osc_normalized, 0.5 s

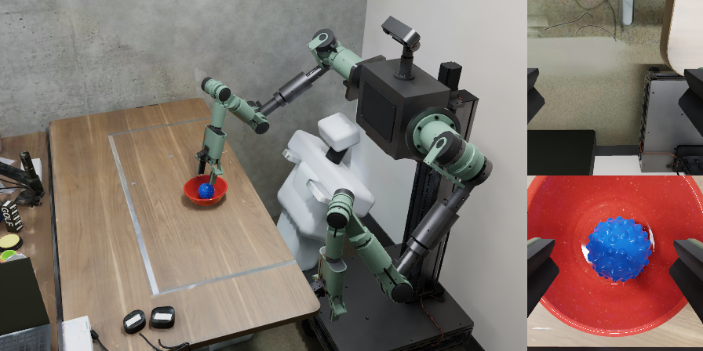R 567 -257 95, 26 7 -96, 28 -96 1, 68. L 404 445 64, 0 -3 -100, 1 -100 3, 75. Camera 946 1414 1269, -28 -78 -56, -94 34 0

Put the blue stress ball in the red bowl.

[-0.007, -0.002, 0.257, -0.001, -0.001, -0.001, -0.87, 0.000, 0.000, 0.000, 0.000, 0.000, 0.000, -1.00]
